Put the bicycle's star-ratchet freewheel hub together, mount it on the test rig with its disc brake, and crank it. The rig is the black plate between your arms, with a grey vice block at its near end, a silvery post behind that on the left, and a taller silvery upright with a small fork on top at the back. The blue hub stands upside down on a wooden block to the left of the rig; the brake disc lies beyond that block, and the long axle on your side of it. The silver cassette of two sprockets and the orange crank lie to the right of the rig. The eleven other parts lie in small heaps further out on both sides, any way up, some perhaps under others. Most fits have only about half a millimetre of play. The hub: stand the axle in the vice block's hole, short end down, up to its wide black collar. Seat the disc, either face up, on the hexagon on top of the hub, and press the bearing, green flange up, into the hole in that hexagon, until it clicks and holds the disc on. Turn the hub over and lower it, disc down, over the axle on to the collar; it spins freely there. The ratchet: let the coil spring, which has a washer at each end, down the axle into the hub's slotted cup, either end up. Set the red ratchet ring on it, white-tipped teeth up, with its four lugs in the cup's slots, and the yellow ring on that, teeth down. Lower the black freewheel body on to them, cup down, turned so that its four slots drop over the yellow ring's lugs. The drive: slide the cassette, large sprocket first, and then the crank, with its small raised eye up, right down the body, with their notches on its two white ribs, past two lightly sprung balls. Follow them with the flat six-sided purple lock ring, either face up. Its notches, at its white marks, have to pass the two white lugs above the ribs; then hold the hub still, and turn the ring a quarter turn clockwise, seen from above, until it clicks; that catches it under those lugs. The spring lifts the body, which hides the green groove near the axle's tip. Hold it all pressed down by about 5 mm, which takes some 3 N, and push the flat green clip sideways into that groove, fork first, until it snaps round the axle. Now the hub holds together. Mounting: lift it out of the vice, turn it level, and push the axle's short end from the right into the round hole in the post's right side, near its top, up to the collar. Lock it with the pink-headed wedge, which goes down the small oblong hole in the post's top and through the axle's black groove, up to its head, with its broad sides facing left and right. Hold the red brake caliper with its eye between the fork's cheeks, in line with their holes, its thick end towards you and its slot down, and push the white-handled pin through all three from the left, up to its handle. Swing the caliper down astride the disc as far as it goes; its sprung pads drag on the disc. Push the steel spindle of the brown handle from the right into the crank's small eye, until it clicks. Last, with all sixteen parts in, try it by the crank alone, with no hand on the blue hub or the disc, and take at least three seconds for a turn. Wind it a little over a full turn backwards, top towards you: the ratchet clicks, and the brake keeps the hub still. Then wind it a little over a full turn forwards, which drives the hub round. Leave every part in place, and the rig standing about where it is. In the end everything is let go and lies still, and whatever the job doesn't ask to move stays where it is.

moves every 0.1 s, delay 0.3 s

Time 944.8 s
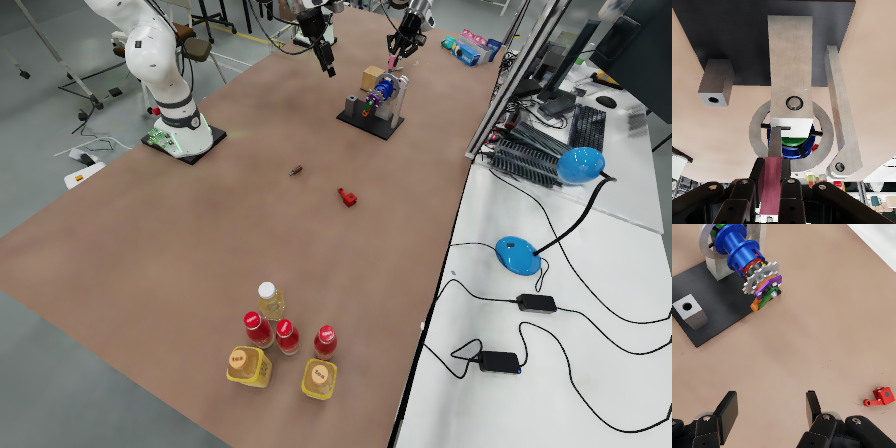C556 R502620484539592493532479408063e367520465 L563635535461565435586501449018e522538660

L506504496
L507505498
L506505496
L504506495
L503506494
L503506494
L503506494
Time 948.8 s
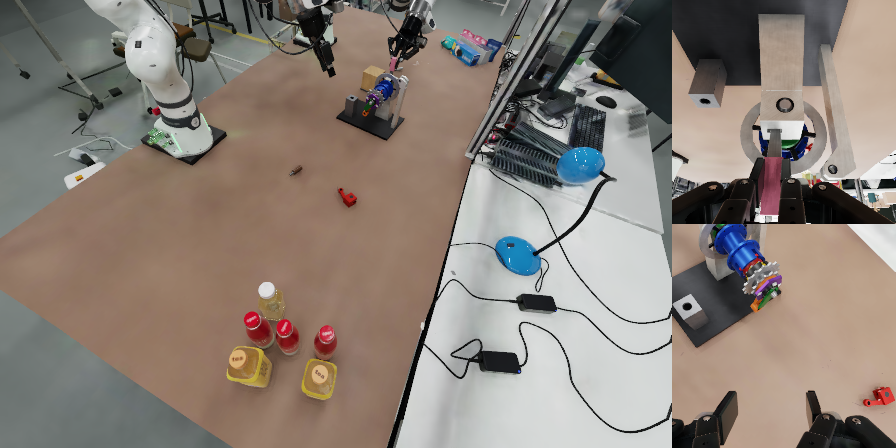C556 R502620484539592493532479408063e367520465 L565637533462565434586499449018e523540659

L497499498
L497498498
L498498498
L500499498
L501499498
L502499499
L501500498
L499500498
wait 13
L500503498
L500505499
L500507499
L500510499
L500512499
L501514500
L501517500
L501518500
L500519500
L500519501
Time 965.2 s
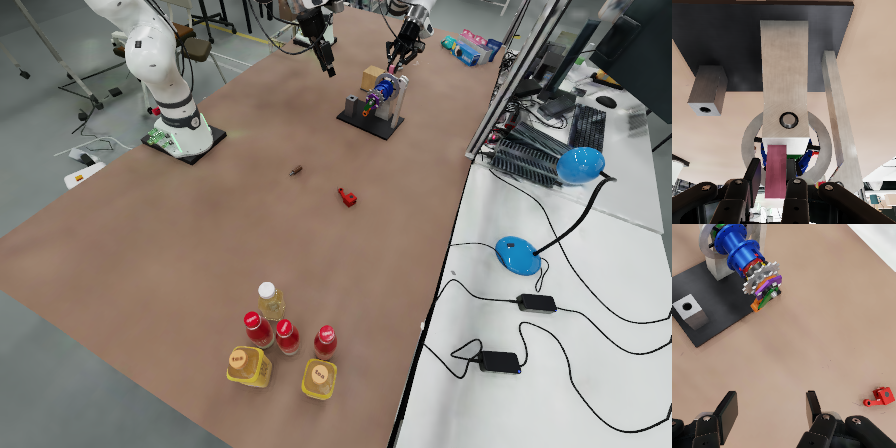C556 R502620484539592493532479408063e367520465 L564641533461564434586499449026e524541658

R502519483513517498524 L514478526
R502518486512516499514 L514484536501504499500
R502517488512515499500 L513492543502506498500
R502517487512516499500 L513500548503508497500
R502514490510512500500 L508502539502507498500
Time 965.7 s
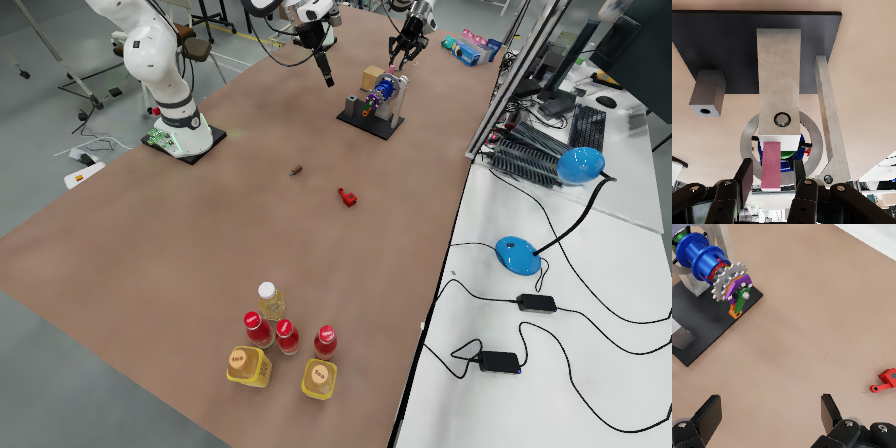C556 R503624476542591496513489401088e367520465 L568638537463565434586498449039e524539660

R502514489510512500500 L507507538502507498500
R503514489511513500500 L507511539502508498500
R503515488512514499500 L508515543503509497500
R503514491510512500500 L507512536502508498500
R502515491510512500500 L508512537502508498500
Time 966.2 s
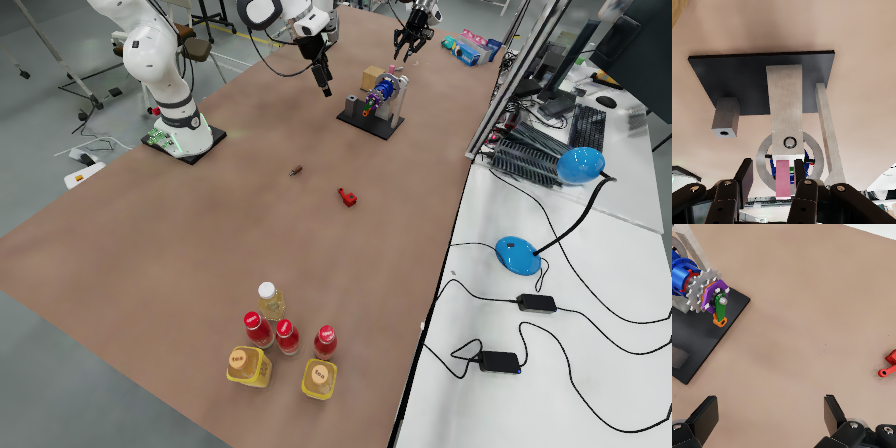C556 R503628471543590499497501400090e369520464 L574638552463570439583496445039e524536666

R503515492510513500500 L508512538502509497500
R503516490511514500500 L509514542502509497500
R503515493510512500500 L507510535501508498500
R503515493510512501500 L507510536501508498500
R503515492511512501500 L507511538502509498500
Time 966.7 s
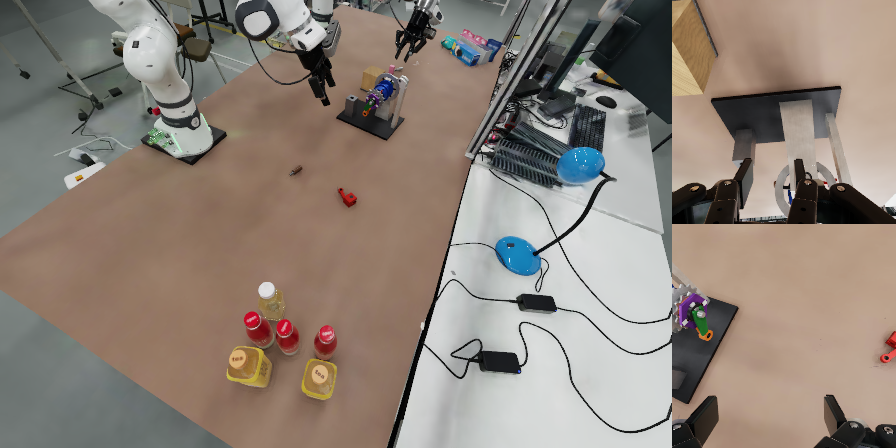C556 R504632466544590502482512402090e372520463 L579644565462575445579495439039e525535668

R503516490512513500500 L509513542502510497500
R503514492509511500500 L507510535501508498500
R503515491509510500500 L508510536501508499500
R503515491509510501500 L508511538502509499500
R504516489510512501500 L509513542502510498500
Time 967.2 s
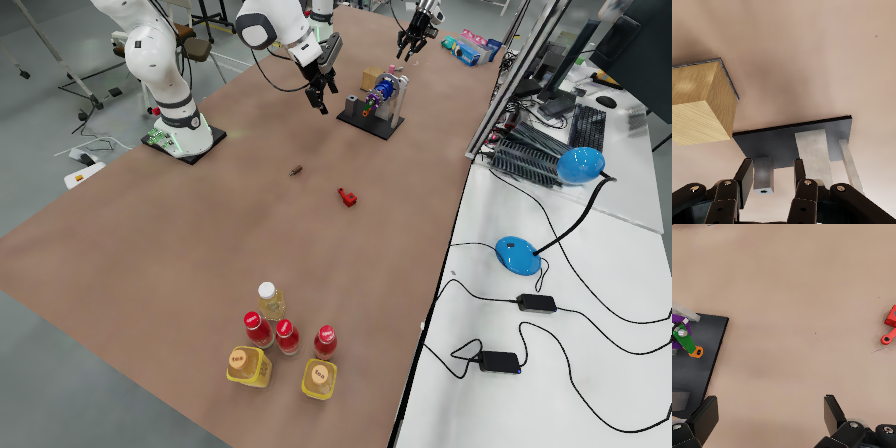C556 R504635461545589506466524409090e375520462 L584650579462579451574494433039e526534671

R504514490508509501500 L507511534502508499500
R505514489508509500500 L508512534501508499500
R507513489509510500500 L508513536502509499500
R508514487510511501500 L510515540502510498500
R508511489507509501500 L509513533502508499500
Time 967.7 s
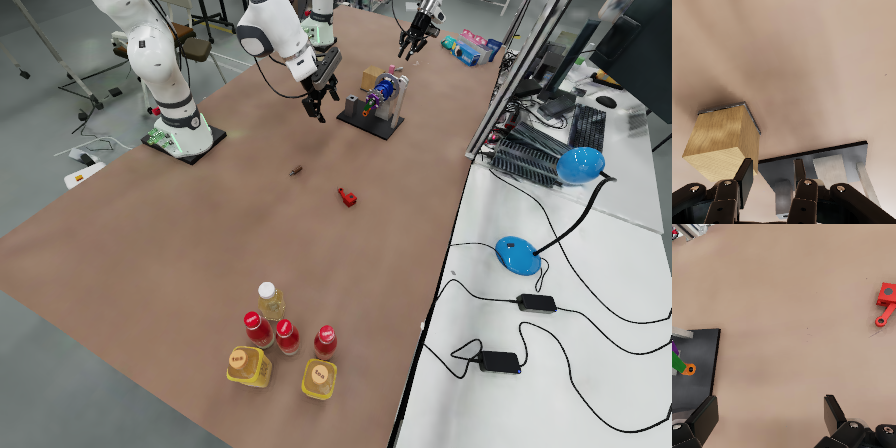C556 R504639456546588510454534418090e378520460 L588655593462582457569494428039e528534673

R509511488507509501500 L510514534502508499500
R510512488508510501500 L510516536502509499500
R510513486509511501500 L512519540502510499500
R510511488507509501500 L510516533502508500500
R510511489508509501500 L511517534502508500500
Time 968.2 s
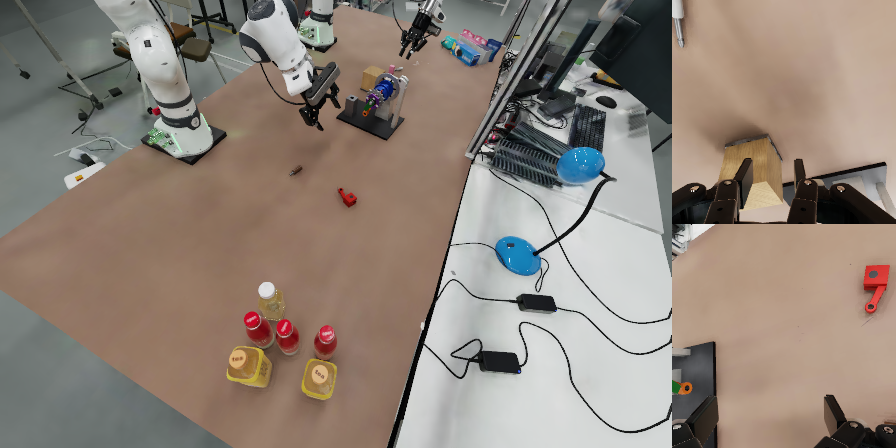C556 R504643452547587513443542430090e382520459 L592660606462585464563495422039e529534675

R510511490510509502500 L511518535502509500500
R510512489511510502500 L513520539502510500500
R510510490509508501500 L511517532502509500500
R511510490509508501500 L511517534502509501500
R511510490509509501500 L512518535502509500500
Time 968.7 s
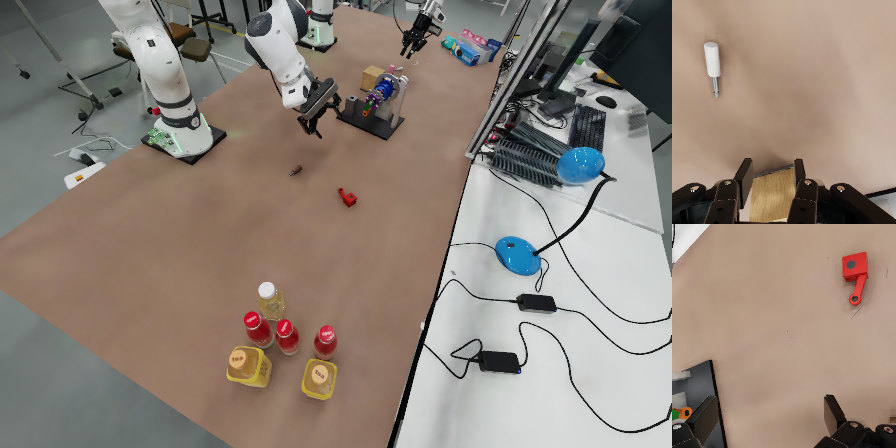C556 R505647447549586515432548444090e387521460 L597665620463588470556496417039e532535676

R511511488510510501500 L514520539503510500500
R511510490508508501500 L512517532502508501500
R511511487510509501500 L509524529502508501500
R512513484512512502500 L507531526502508500500
R511512483512511502500 L506532522502508500500
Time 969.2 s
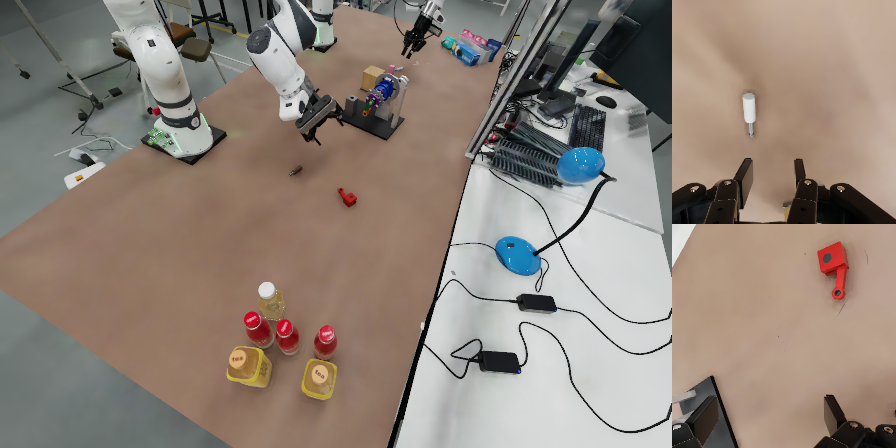C556 R505651442549585519425552460090e392522462 L601671634463590477549498413039e535537676

R512514479513514502500 L506526515501506500500
R513516477516517503500 L504517508500504500500
R514518475518520504500 L505509503499503500500
R515520472519521505500 L505505501
R515520471519521505500 L504504500
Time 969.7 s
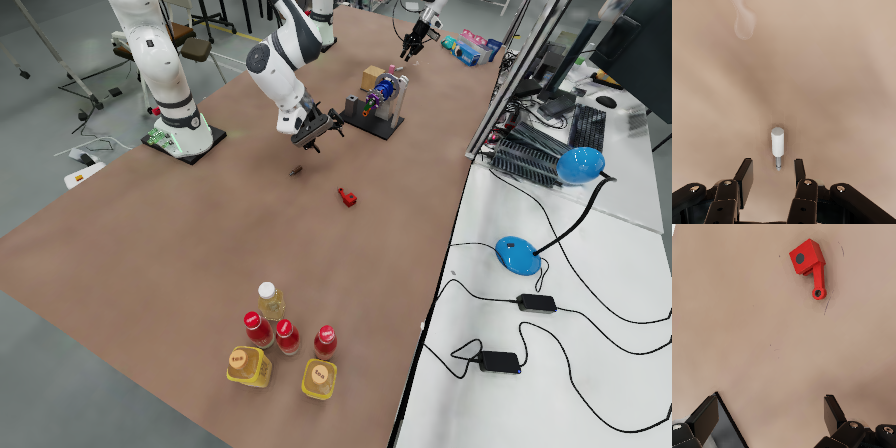C556 R506655437550583523419555479090e399524464 L602679643462591483543501410039e538540675

R516521471519521505500 L504504500
R516521471519521506500 L504504500
R516521471519521506500 L504504499
R517521471520521507500 L503503498
R517521472520520507500 L502502497
